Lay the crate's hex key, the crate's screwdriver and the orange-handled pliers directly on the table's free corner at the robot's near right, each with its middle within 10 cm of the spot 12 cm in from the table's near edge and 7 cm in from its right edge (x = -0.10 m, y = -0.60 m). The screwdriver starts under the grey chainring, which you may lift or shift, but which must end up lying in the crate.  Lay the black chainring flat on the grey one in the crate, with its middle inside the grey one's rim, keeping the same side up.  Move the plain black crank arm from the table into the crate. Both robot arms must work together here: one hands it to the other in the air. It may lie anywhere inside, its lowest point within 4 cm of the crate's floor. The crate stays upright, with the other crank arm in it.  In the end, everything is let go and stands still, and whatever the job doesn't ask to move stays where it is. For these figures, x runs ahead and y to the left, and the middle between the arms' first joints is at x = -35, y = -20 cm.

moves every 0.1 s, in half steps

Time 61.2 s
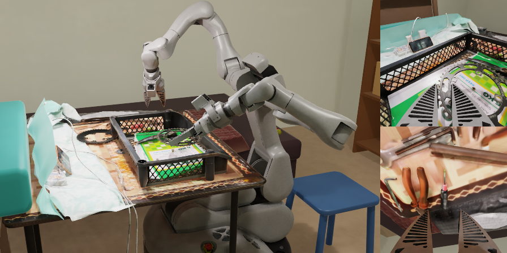C520 R456668787503587550400501503068e508557789 L483656636423558525534505594030e626619593

L490536545498506499490
L493550547498506499490
L499558544
L500560536
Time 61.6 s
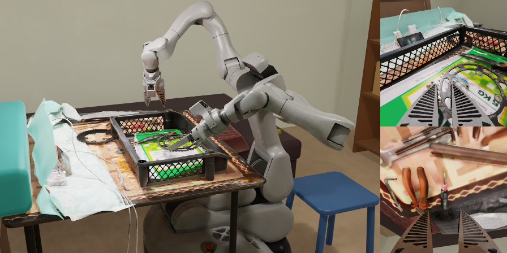C520 R456668787503587550400501503068e508557789 L481666645424559527537506593030e623618592

L501540520
L501520509
L498510499
L498512499
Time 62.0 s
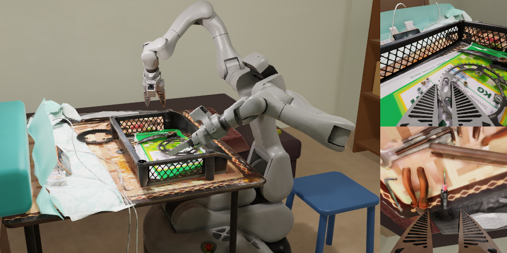C520 R456668787503587550400501503068e508557789 L481671646424559527537506593030e623619592

L500512500
L501512503
L501506503500500500518
L499502502500500500518
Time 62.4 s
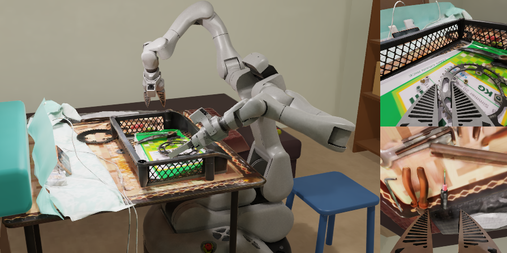C520 R456668787503587550400501503068e508557789 L482673646424559527537506593036e623620592

L500500500500500500517
hold
hold
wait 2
L500488500
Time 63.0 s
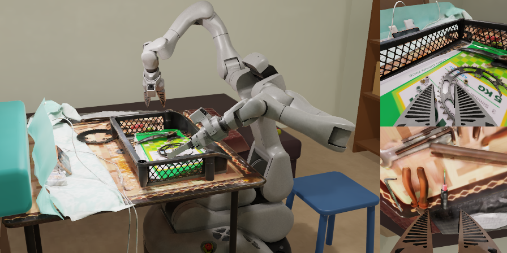C520 R456668787503587550400501503068e508557789 L482672646424559527537506593046e623620592

L500476500
L499472497
L499470497
L512440479499498502523
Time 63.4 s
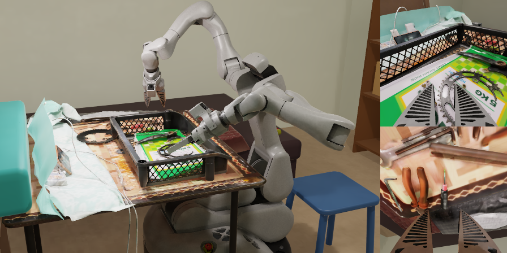C520 R456668787503587550400501503068e508557789 L482665646424559527537505593051e624619592

L525410460499498502524
L542412437502488505513
L554426424505478508500
L562436414507472511500e576558547
